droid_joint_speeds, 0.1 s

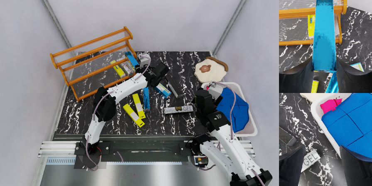R joints 21 38 38 -37 44 28, 230 -328 192, 79 -44 -43, -49 -87 -1, 67. L joints -51 124 114 -53 -69 -58, 417 34 202, 83 47 -32, 48 -88 -5, 37. Camera -170 9 941, 51 2 -86, 1 -100 -2

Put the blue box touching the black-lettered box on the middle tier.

[0.00, 0.00, 0.00, 0.00, 0.00, 0.00, 0.20, 0.40, 0.21, 0.15, 0.73, 0.30, 0.68, 0.69]
